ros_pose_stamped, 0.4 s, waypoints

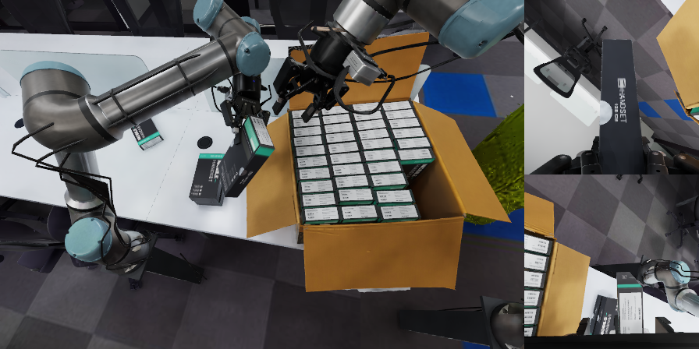R 285 65 505, -28 50 -82, -32 75 57, 71. L 284 177 395, -92 -15 -36, 35 -72 -60, 41. Camera -62 20 879, 46 18 -87, 19 -98 -10
right_pose: {position: {x: 0.2846, y: 0.0647, z: 0.5049}, orientation: {x: 0.199, y: -0.933, z: -0.288, w: 0.087}}
right_gripper: {position: 0.0706}
left_pose: {position: {x: 0.2840, y: 0.1774, z: 0.3952}, orientation: {x: -0.749, y: -0.345, z: 0.545, w: 0.150}}
left_gripper: {position: 0.0408}

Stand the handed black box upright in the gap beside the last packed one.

right_pose: {position: {x: 0.2847, y: 0.0647, z: 0.5050}, orientation: {x: 0.199, y: -0.933, z: -0.288, w: 0.087}}
right_gripper: {position: 0.0714}
left_pose: {position: {x: 0.2651, y: 0.1647, z: 0.4108}, orientation: {x: -0.772, y: -0.303, z: 0.538, w: 0.151}}
left_gripper: {position: 0.0013}
